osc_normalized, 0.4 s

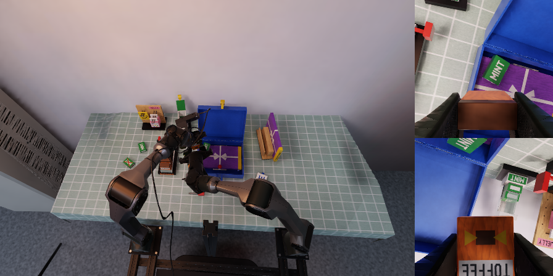R 363 102 142, 91 8 -40, -20 94 -26, 44. L 373 111 171, 40 -16 -90, 22 -94 27, 44. Camera -126 20 1053, 50 3 -86, 2 -100 -2

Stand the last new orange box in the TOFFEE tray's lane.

[-0.027, -0.002, 0.013, 0.000, 0.000, 0.000, -0.18, 0.000, 0.000, 0.000, 0.000, 0.000, 0.000, 0.20]
